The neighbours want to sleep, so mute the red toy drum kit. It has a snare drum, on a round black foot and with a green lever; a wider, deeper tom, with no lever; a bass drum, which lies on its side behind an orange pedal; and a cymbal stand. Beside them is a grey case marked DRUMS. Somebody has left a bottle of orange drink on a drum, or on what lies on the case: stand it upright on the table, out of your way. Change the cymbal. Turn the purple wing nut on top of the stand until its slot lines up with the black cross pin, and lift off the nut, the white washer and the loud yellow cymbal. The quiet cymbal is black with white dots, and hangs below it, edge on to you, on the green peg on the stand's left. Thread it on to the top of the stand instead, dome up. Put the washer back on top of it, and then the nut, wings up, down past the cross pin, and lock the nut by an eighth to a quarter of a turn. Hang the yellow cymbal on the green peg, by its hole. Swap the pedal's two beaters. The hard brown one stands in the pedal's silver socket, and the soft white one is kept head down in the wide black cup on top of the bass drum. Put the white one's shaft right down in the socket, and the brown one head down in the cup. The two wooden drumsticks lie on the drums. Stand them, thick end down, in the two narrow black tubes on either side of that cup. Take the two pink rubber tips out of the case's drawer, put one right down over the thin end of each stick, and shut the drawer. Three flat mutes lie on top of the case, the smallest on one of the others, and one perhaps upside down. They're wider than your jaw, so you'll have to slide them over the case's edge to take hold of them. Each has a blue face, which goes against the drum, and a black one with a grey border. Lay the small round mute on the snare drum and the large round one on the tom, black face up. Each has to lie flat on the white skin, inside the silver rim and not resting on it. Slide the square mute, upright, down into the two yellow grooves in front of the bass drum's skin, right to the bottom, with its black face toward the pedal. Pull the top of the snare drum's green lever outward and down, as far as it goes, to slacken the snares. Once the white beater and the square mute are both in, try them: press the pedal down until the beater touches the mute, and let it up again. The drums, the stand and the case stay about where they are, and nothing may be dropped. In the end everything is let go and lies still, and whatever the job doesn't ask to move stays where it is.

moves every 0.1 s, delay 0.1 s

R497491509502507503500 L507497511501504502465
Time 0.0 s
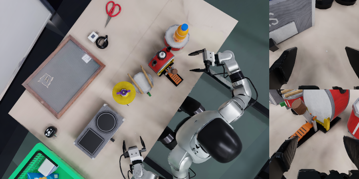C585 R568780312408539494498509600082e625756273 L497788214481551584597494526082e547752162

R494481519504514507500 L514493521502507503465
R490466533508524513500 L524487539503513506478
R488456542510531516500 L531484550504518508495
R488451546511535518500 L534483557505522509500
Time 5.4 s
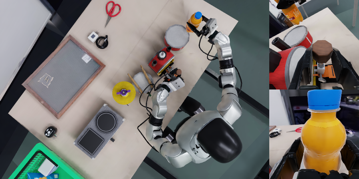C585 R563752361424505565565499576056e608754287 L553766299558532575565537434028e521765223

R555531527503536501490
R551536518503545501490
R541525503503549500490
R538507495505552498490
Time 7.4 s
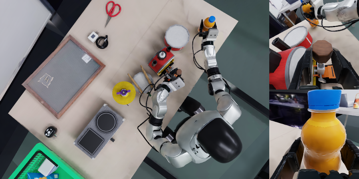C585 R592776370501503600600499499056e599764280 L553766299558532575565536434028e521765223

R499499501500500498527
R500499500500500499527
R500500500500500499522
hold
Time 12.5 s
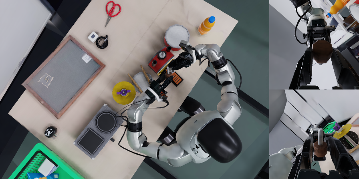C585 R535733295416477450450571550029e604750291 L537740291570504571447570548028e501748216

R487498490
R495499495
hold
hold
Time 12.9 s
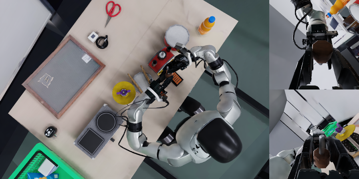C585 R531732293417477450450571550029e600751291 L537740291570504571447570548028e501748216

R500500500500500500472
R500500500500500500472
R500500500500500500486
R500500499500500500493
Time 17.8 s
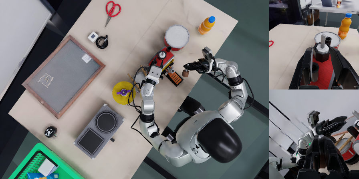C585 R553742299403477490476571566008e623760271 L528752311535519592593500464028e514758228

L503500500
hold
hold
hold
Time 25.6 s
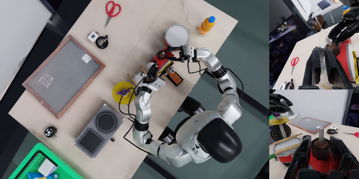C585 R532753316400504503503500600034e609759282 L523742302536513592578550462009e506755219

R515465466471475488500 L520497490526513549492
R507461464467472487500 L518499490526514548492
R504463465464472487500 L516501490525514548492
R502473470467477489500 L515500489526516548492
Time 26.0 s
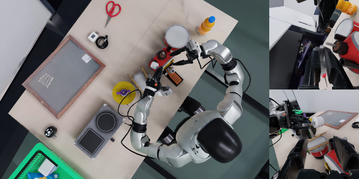C585 R538740306405515473478526594046e612746290 L529741299544508590530593477009e504753215

R501481476472482491500 L513501490525517547492
R501491487483490494500 L511503490524517547492
R501496496492496497500 L510505490523517546492
R502499500497499499500 L507506490522518546492
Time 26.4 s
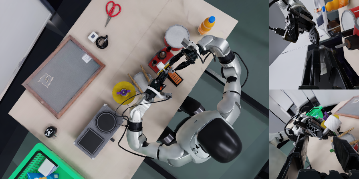C585 R538732297416513446462557573046e606737296 L534739295559511580464592514009e500746216

R501497501 L504505491522519546492
R501496501 L501505493518516538492
R501496502 L499505495514513531492
R501497501 L499503498508507518492
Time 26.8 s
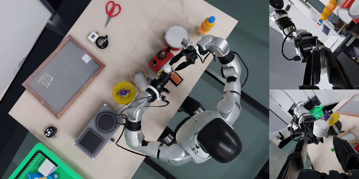C585 R538733297417512446462558572046e606737296 L536740292567525570432558545009e498739219

R501497501 L497502500504503508492
R500497500 L497500501
L497498502
L497498502
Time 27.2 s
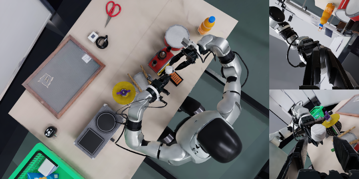C585 R538732297417512446462558572046e606737296 L537741291568529567429547552009e498737219

L497498502
L498498502
L498498502
L499498501
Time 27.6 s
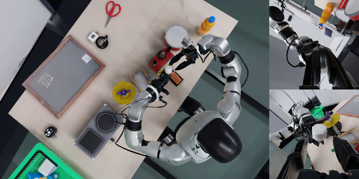C585 R538732297417512446462558572046e606737296 L536741292568529568428547551009e498737219

hold
hold
hold
hold
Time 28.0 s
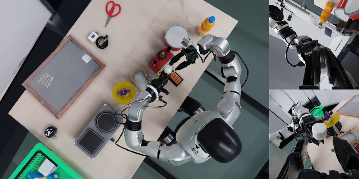C585 R538732297417512446462558572046e605737296 L536741292567529568428547551009e498737219

hold
R493500494499501502500
R486501489498501503500
R481501485498500503500
R480501485
R487501490
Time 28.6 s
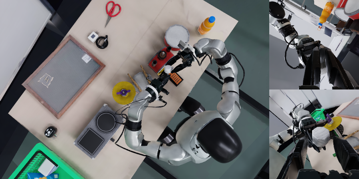C585 R533732294416508447461559571046e603741296 L536741292567529568428547551009e498737219

R495500495
hold
hold
R500500499500500500460
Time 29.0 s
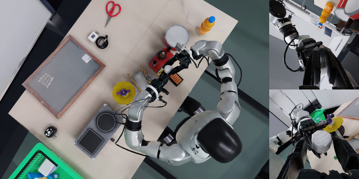C585 R531732292416508447461559571046e601742296 L536741292567529568428547551009e498737219

R500500499500500500460
R500500498500500500469
R500500499500500500473
R500500499500499500473
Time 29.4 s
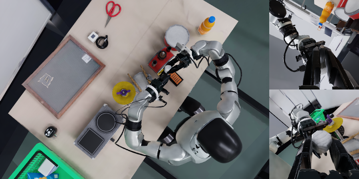C585 R531732292416508447461559571029e601742296 L536740292567529568428547551009e498737219

R500500499500499500473
hold
hold
hold
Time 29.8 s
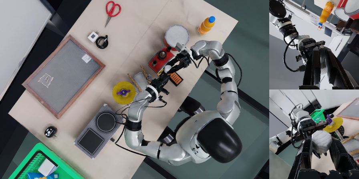C585 R531732292416508447461559571029e601742296 L536741292567529568428547551009e498737219

hold
L500500500500500500516
L500500500500500500516
L500500500500499500512
R499501502
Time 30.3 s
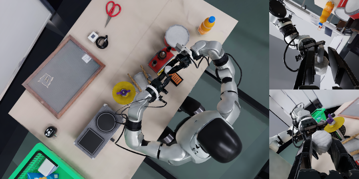C585 R531732291416508446460559570029e601742296 L536740292567528568428547551022e498737219

R499501502
hold
hold
L491498493
L484494485
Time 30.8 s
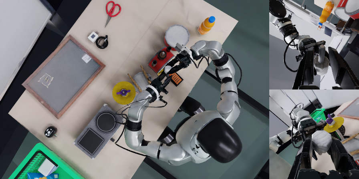C585 R531732292416508446460559571029e601742296 L536740292567528569428547551023e498737218

L470494474500496498500
L460494467502491496500
R504505500506506502490 L450500465503482491500
R508510500512511504490 L445501466506475488500
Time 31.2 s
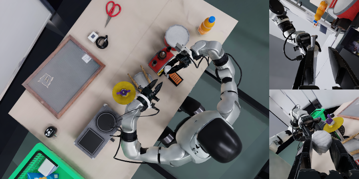C585 R531733292415509448462558572029e602743295 L523740282561527575425550543023e496737206

R515515498522517508490 L442502469506470486500
R518516499529521512490 L441500471506468486500
R521522502534525513490 L439500472504465485500
R520524506536528513490 L436501472502463485500
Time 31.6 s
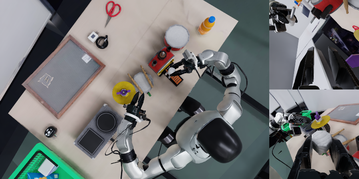C585 R536741292407513465473543586029e611751288 L505745271537518591424562518023e500739186

R522534510537531510490 L435504471501461483500
R523541512538534506490 L433505469500459482500
R520539510533530500490 L433509466498457481500
R514533505528524496490 L435511463498456479500
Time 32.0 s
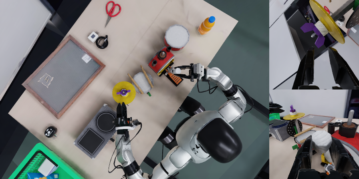C585 R544755296401507509510506599029e623763263 L482751259494517598439577483023e507738174

R506519500517512496490 L438515459498455478500
R501509496507504498490 L440517456498455476500
R499502495 L444521452498455474500
R500502495 L447523449498454473500
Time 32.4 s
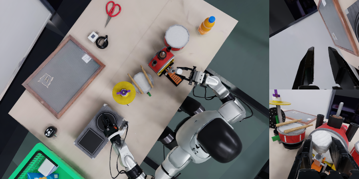C585 R547763298405504531530482594029e622766251 L460756245449527581479588457023e512741171

R500502495 L450524443500454471500
R500502496 L454527439501455469500
R500501496 L465526445501463471500
R500501498 L474522453501470476500
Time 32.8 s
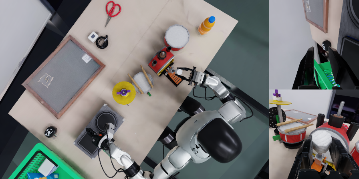C585 R547764298405505531530482594029e623766251 L442763225426551543539585465023e510744174

L486514471499483486500
L494508484498492494500
L499503493497499499500
L499500496
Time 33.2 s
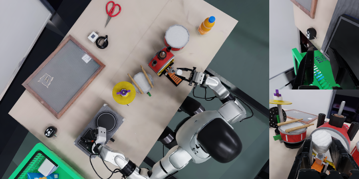C585 R547764297405505531530482594029e623765250 L437768216428563529559577477023e507743177

L499499496497500501500
L498498496497500502500
L499499497
hold
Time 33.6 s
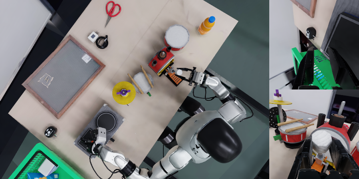C585 R547764297405505531530482594029e623765250 L437768216429564528559577476023e507743177

hold
hold
hold
hold
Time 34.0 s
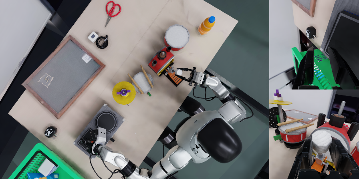C585 R547764297405505531529482594029e623765250 L437768215428564528559577476023e507743177

hold
R499504501 L496502503500500499500
R498508502 L492504506
R498509502 L487506509500500497500
R498508502 L485509509499500496500
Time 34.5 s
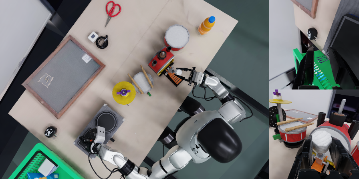C585 R547766298405505531530483594029e622766250 L435768217428563529559577476023e506743179

R498507502 L485512509499500495500
R498507502 L486515509499500495500
R498507502 L492520506499500495500
R498507502 L496523503498500496500
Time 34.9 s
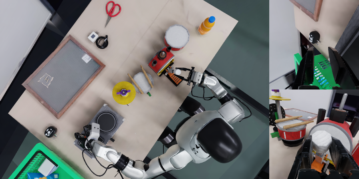C585 R546768298405505531530482594029e621767250 L429769221430565529561576476023e502742186

R497509502 L499517501
R497512503 L500508502
R497514503 L504503500
R497514503 L508502498
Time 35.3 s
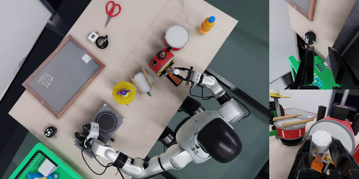C585 R545771299405504531530482594029e619767251 L429774221432568527563574474023e501743188

R497513503 L510500497
R497513503 L511499495
R498509502 L512499496
R499505501 L512499495
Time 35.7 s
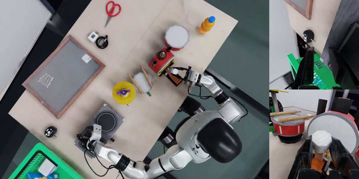C585 R544775300405504531530482594029e617768252 L432774218431567527562574473023e503744184

R500502500 L512500495
L512500495
L513501494
L513501493
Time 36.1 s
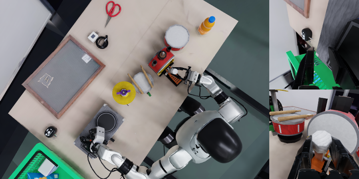C585 R544775300405504531530482594029e617769252 L435774216431567527561574473023e506744180

L513501493
L513502493
L509501496
L505502499
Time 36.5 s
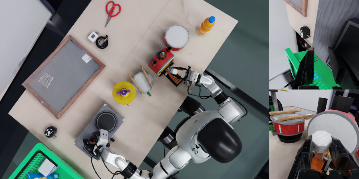C585 R544775300405504531530482594029e617769252 L439773213431567527561575473023e509743175

L502502500
L501502500
L500495502
L498489503
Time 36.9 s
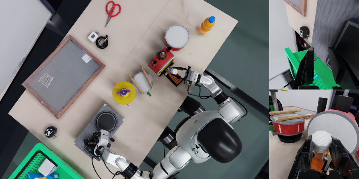C585 R544775301405504531530482594029e617769252 L440773212431567528562574473023e509743175

L497483503
L495480503
L497487501
L498494500
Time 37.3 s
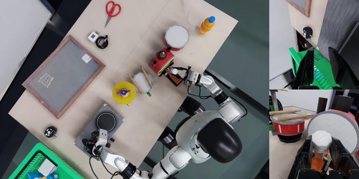C585 R544775301405504531530482594029e617769252 L439768214432567528562574473023e508741175

L503498496502501501500
L507497493503502503500
L516493488506505507500
L522488485508507510500
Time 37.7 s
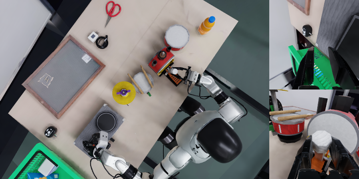C585 R544775301405504531530482594029e617769252 L440768211431567528562574473023e509740174

L530481477511510516500
L535474472512513521500
L541476467513514526500
L542477467514516530500
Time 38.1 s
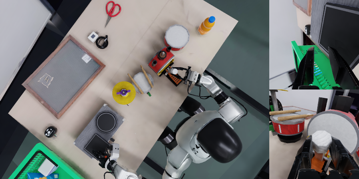C585 R544775301405504531530482594029e617769252 L452767200426552543547586477023e527746162

L538500477517514530500
L533522485519512529500
L522538498516507520500
L515544506511505511500
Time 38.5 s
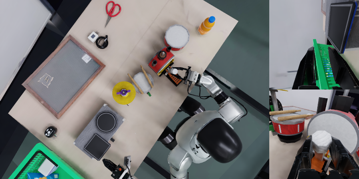C585 R544775301405504531530482594029e617769252 L463767192420510559507599493023e542752162

L508530506505502504500
L506518501
L505508499
L504505499
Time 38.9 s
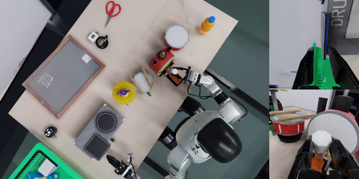C585 R544775301405504531530482594029e617769252 L465775194422500562499600499023e541758166

L504504499
L504504499
L503503499
hold
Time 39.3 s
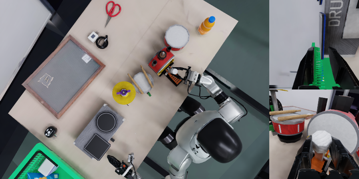C585 R544775301405504531530482594029e617769252 L465776194422501562500600499023e541758166

hold
hold
hold
hold
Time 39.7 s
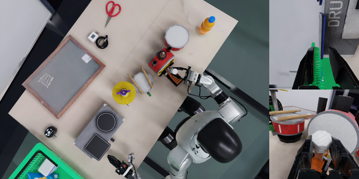C585 R544775301405504531530482594029e617769252 L466776194422501562501600499023e541758166

R500500500501500500516 L494502505
R500500500501500500516 L488504509501499500500
R510500496501500500513 L485504511
R520496493 L485503510
R523479490491497509483 L486502510
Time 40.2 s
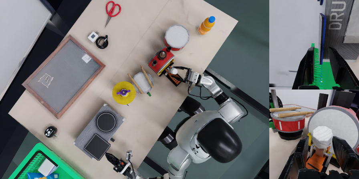C585 R545777300405507531529482594043e618768251 L463777197421499562500600502023e539760168

R519461489480494519483 L486502510
R505451490468490527491 L491502507
R493449491461488531500 L495501503
R485451492458486533500 L498500501
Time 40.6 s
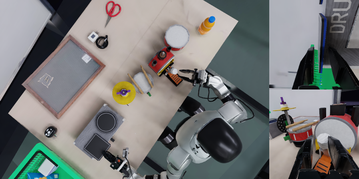C585 R552769296403498525525505597027e624765248 L459777200421499561501600502023e536761170

R482454491457486533500 L498500502
R483457491458486534500 L498499502499501501476
R485458490459485535500 L498499502499501501476
R491465490467487531500 L499500501499500501489
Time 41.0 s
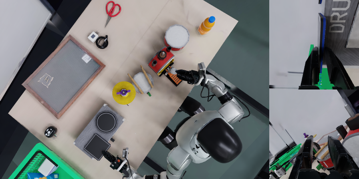C585 R546751293407467517493562578027e619768252 L458778200421500562501600501008e536761169

R496471491474489527500 L500501501499500500495
R499483495486494516500 L504491501499501500495
R499490499494497508500 L508481501500502500495
R500495500498499503500 L521470517500508504495
